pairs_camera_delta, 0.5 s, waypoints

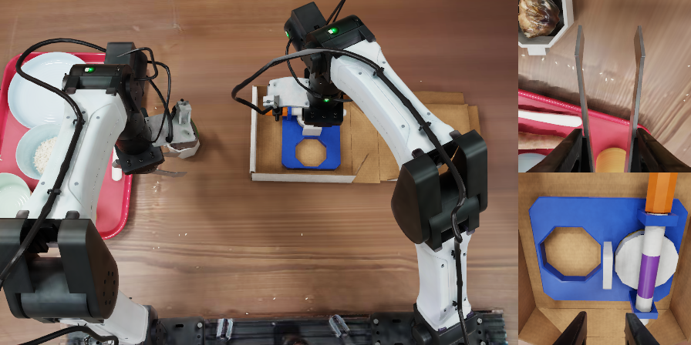R 111 -107 858, 2 28 96, 3 -96 28, 23. L -200 -21 811, -1 36 93, 37 87 -34, 33. Camera 905, -1 -29 -96

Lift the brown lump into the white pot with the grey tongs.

R: position x=-4 y=+1 z=+0 rotation rx=-0.1 ry=-0.7 rz=+0.0 grip=-1 | L: position x=+75 y=+68 z=+21 rotation rx=+8.2 ry=+34.1 rz=-0.5 grip=-1
